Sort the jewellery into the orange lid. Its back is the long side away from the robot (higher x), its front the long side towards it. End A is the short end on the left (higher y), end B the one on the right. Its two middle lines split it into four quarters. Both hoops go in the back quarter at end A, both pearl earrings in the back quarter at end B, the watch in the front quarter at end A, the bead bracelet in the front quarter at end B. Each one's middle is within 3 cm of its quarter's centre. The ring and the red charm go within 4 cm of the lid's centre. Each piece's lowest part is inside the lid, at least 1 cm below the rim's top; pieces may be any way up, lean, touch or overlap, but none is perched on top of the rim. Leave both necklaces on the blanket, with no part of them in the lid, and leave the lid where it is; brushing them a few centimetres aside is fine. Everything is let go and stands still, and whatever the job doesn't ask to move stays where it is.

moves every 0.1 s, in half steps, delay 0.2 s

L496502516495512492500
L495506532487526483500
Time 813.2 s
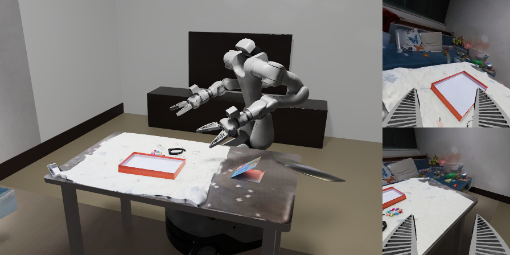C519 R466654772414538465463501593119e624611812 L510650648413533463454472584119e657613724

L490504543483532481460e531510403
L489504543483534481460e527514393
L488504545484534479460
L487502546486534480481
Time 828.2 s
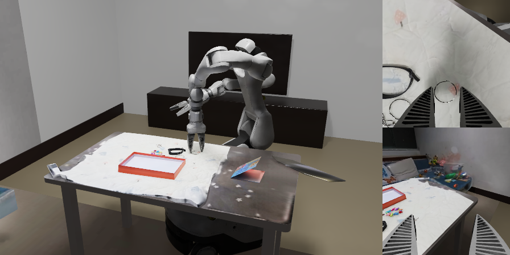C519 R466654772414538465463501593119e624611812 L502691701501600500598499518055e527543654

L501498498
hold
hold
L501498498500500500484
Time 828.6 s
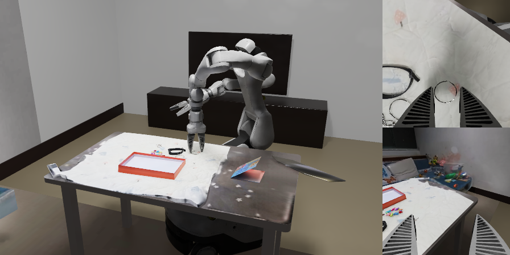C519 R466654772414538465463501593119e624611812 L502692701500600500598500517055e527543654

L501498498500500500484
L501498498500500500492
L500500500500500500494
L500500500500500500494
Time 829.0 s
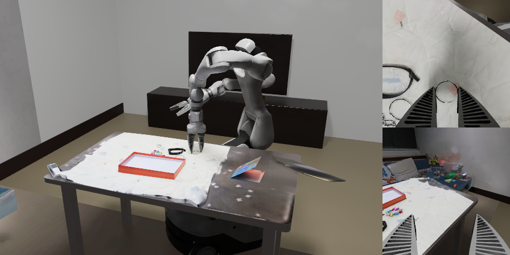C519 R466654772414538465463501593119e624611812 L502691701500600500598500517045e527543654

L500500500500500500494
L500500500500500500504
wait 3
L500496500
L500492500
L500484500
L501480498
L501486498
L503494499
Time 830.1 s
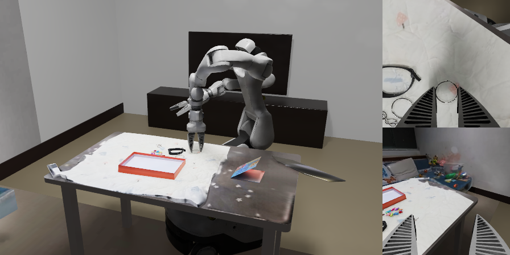C519 R466654772414538465463501593119e624611812 L502690701500600501599500517045e528542654

L504498499
hold
hold
hold
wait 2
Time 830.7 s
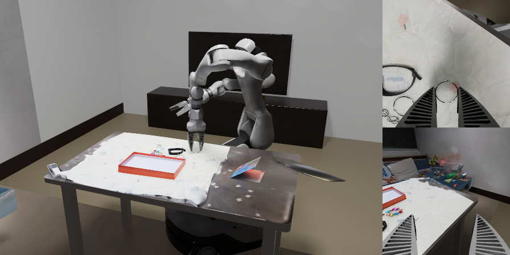C519 R466654772414538465463501593119e624611812 L502688701500600500598500517045e529540654

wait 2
L497472497
L495442492
L476434461
L456440433
L448464428
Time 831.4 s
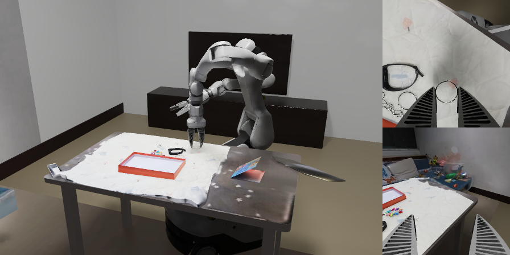C519 R466654772414538465463501593119e624611812 L502682699501600500599499517045e532536653

L447482436
L454494440
L454498440e513512475
L454498439e512516474
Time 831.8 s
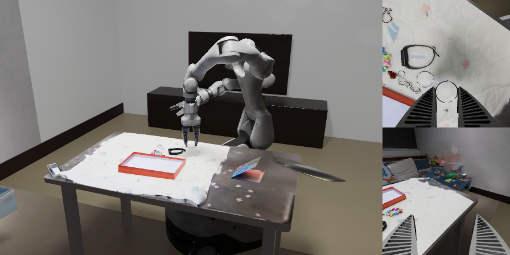C519 R466654772414538465463501593119e624611812 L494675685501600500598499517045e538531648

L460504436
L460504436
L457502437
L457500437
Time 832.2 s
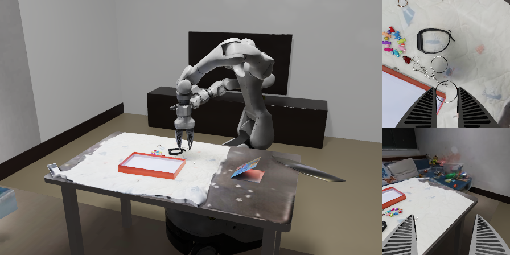C519 R466654772414538465463501593119e624611812 L486675673501600500598499518045e541533644

L458500435
L460502434
L462504435e497526486
L462506435e495530485
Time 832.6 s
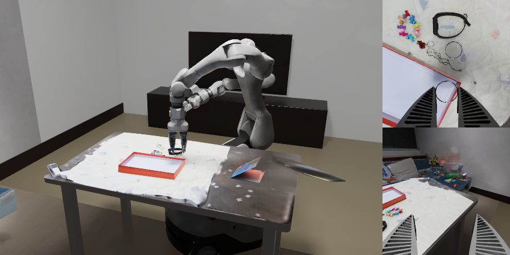C519 R466654772414538465463501593119e624611812 L478675661500600500598500518045e541535643

L462508435
L462506435
L465520438
L471534447
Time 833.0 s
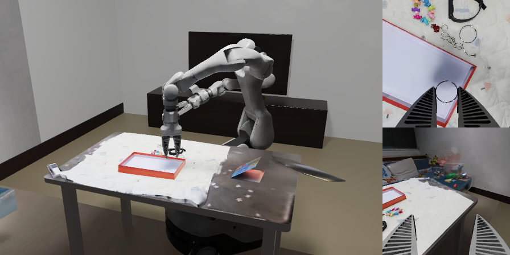C519 R466654772414538465463501593119e624611812 L470675648500600501598500518045e539540641

L477538458
L484530469
L492530482
L496530492
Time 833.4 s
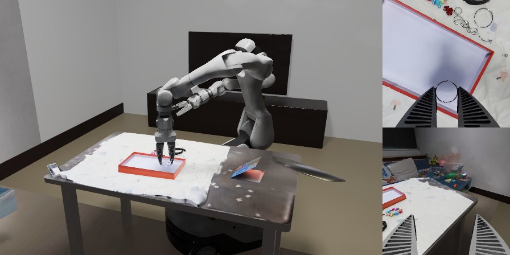C519 R466654772414538465463501593119e624611812 L464680638500600501598500519045e535546642

L497528497
L495522496
L498518495
L497516497
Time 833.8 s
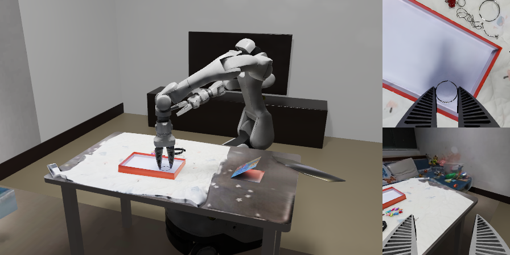C519 R466654772414538465463501593119e624611812 L463685637501600501598499519045e533550642

L495516496
L495510496
L497510497
L497512497
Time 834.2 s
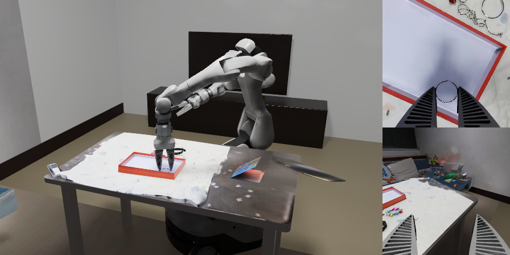C519 R466654772414538465463501593119e624611812 L463687636501600501598499519045e532551642

L497510497
L497506497500502500514
L494502498500502500510
L496502499498502499506
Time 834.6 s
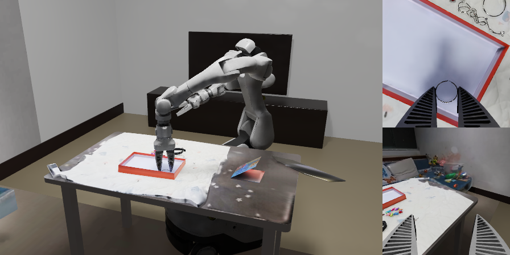C519 R466654772414538465463501593119e624611812 L463689636501600501598499519047e532552642

hold
hold
hold
hold
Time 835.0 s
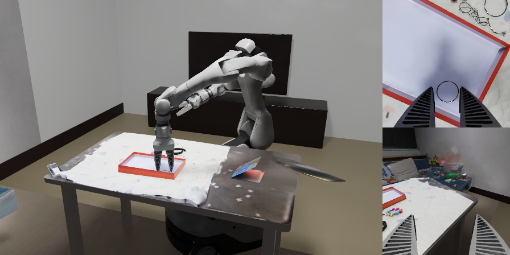C519 R466654772414538465463501593119e624611812 L462689636501600501598499518054e532553643

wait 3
L501466504
L501434509
L499434532499500502475
L500450553501498503475
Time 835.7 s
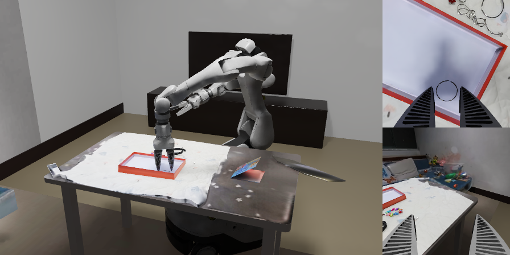C519 R466654772414538465463501593119e624611812 L463685637501600500599499517054e532551643

L500460568502498501489
L496472545
L497488550
L500496564
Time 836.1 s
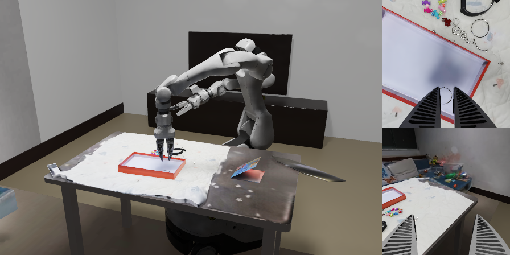C519 R466654772414538465463501593119e624611812 L463676646501600500598499517027e534544644

L501496579
L502498554
L502498554
L501498566
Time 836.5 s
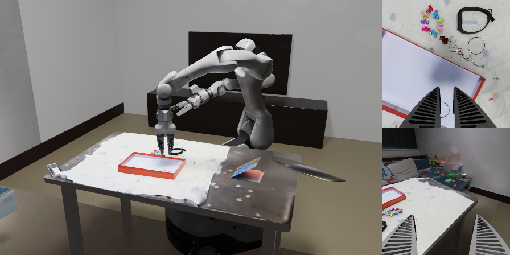C519 R466654772414538465463501593119e624611812 L463675657501600501598499517027e532542648

L503500578e488502515
L505502555e492506505
L509506552
L505504562
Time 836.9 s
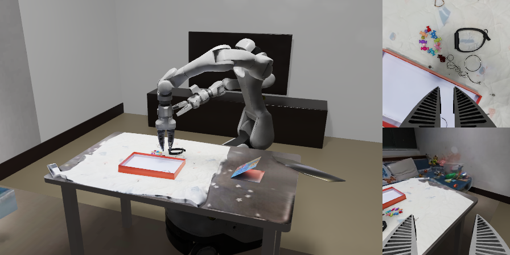C519 R466654772414538465463501593119e624611812 L463675670500600501598499517027e530541651

L506504577
L506504553
L508508554
L507512562
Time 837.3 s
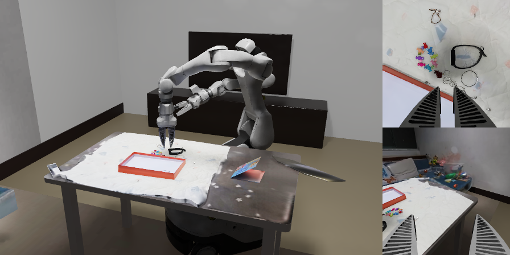C519 R466654772414538465463501593119e624611812 L463675682500600501598500517027e527542655

L508514565
L507512551
L504508529e492514505
L503516516e494518498
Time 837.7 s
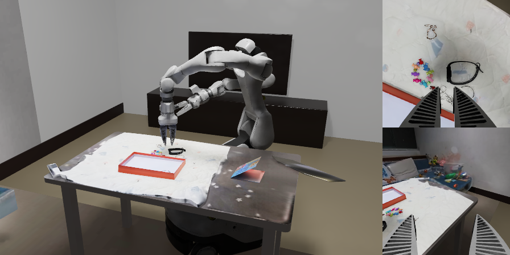C519 R466654772414538465463501593119e624611812 L464677693500600501599499517027e524544660

L505524510
L503524510
L498518510
L499516508
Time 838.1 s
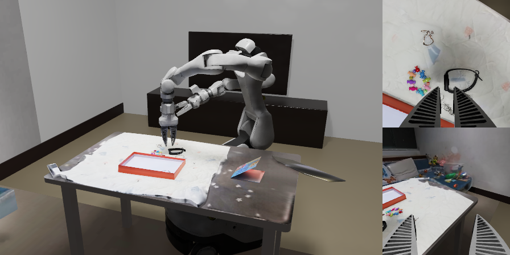C519 R466654772414538465463501593119e624611812 L465680697501600501598499517027e522547661

L500512506
L501510504
L500510506
L500510506
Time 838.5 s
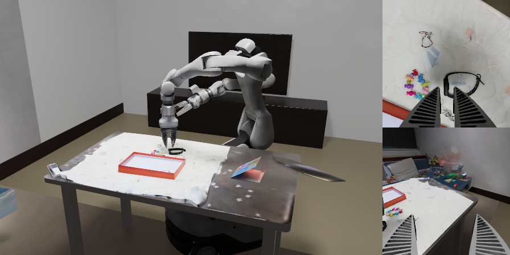C519 R466654772414538465463501593119e624611812 L464683699501600501599499517027e521549662

L501510504
L501504503
hold
hold
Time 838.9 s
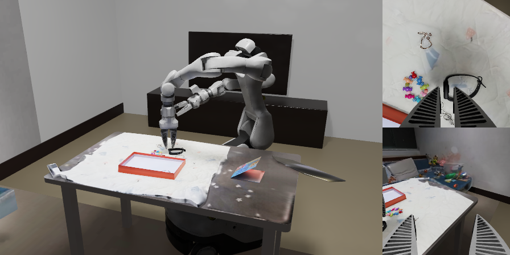C519 R466654772414538465463501593119e624611812 L464685700501600501599499517027e520550663

hold
L498508499
L497516497499500502500
L499514497
L501514498
L503514497
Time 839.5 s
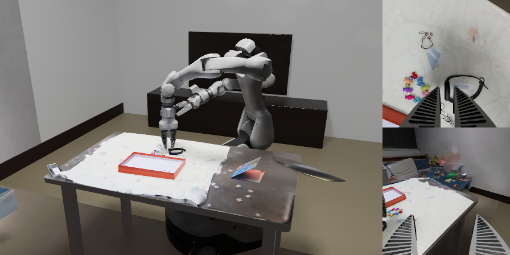C519 R466654772414538465463501593119e624611812 L464686700500600500598500518027e520551663

L501516496
L499516496
L498512495
L497512497
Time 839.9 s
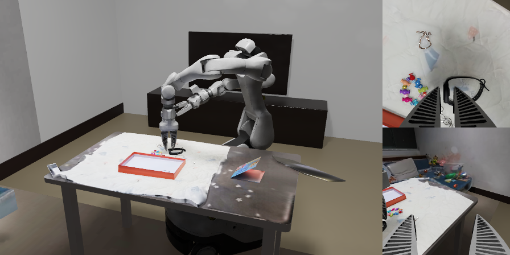C519 R466654772414538465463501593119e624611812 L464688700500600501598500518027e519553663

L497512497
L499510497500500500473
L499504497500500500473
L499502497500502500490
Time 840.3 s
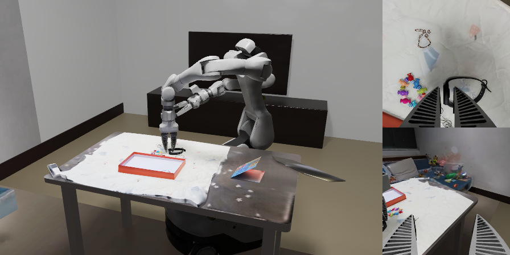C519 R466654772414538465463501593119e624611812 L464690700500600500598500518019e519554663

hold
hold
hold
hold
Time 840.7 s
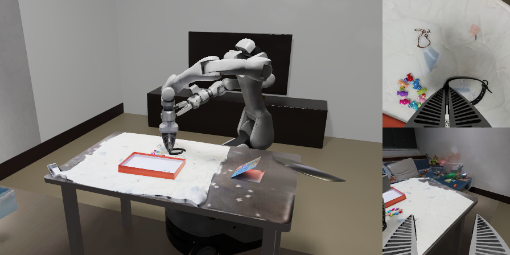C519 R466654772414538465463501593119e624611812 L464691700500600501598500518004e519554663

hold
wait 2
L498470499
L498442499
L494418481
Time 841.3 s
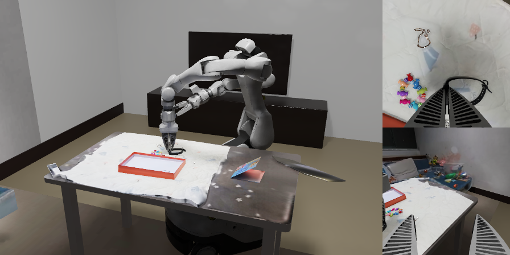C519 R466654772414538465463501593119e624611812 L464690699500600500599499517004e519553663

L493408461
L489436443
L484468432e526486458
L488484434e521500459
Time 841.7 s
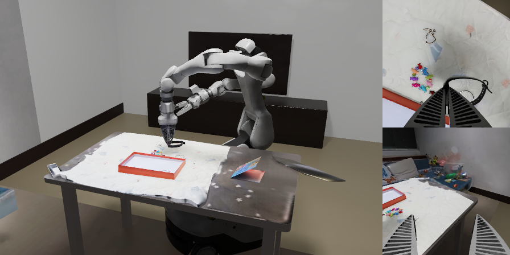C519 R466654772414538465463501593119e624611812 L463676693501600500598499517004e523545660

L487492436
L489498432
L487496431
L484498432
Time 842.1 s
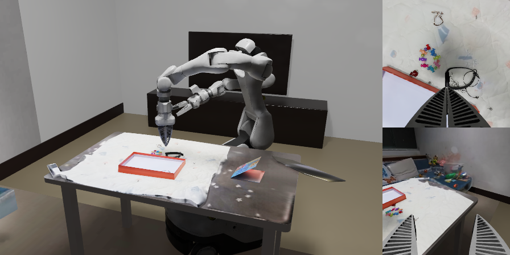C519 R466654772414538465463501593119e624611812 L461673679501600500599499517000e527544654

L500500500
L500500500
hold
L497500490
